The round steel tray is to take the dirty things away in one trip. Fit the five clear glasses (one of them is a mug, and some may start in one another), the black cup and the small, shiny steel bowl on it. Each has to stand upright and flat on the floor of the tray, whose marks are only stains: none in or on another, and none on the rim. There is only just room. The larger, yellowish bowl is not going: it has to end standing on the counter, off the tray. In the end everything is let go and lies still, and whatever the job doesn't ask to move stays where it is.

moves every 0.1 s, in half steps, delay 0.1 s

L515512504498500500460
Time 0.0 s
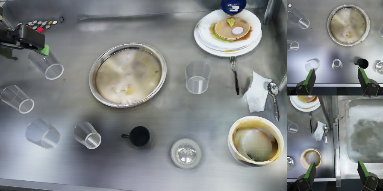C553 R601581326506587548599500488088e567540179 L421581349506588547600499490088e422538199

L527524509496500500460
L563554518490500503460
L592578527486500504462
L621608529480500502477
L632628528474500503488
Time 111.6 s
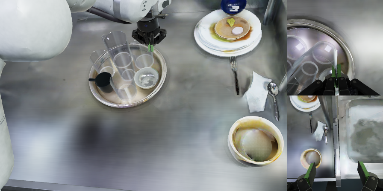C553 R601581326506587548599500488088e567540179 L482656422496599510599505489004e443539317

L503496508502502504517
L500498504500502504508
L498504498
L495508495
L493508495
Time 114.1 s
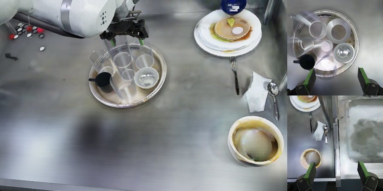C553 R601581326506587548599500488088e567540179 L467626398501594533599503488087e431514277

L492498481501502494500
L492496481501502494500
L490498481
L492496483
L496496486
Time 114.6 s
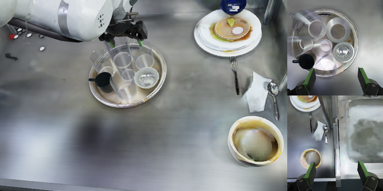C553 R601581326506587548599500488088e567540179 L466626397504594533599501488087e431514276

L501498494
L504500500
L504502503
L502504504
L503504506
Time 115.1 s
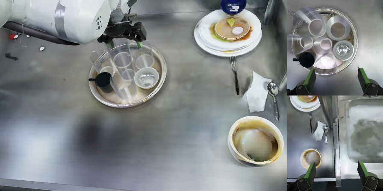C553 R601581326506587548599500488088e567540179 L466625395504594534599500488087e430513274

L501504506
L501504506
L501504506
L503504506
L503504506
L502504504
L503502506
L503502506
L503500506
L503498506
L502498504
hold
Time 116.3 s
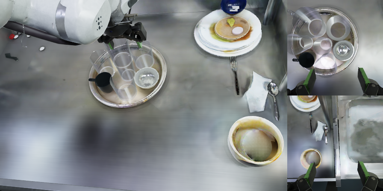C553 R601581326506587548599500488088e567540179 L466626396504594533599500488087e430513274

hold
hold
hold
hold
hold
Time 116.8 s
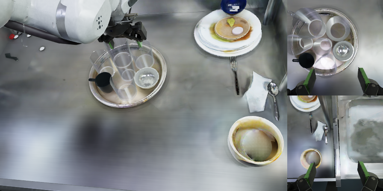C553 R601581326506587548599500488088e567540179 L466625396504594533599500488087e430513275

hold
hold
hold
hold
hold
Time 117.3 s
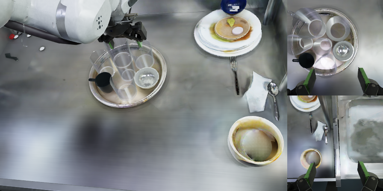C553 R601581326506587548599500488088e567540179 L466625396504594533599500488087e430513275

hold
hold
hold
hold
hold
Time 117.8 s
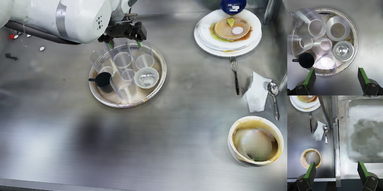C553 R601581326506587548599500488088e567540179 L466625396504594533599500488087e430513275

done
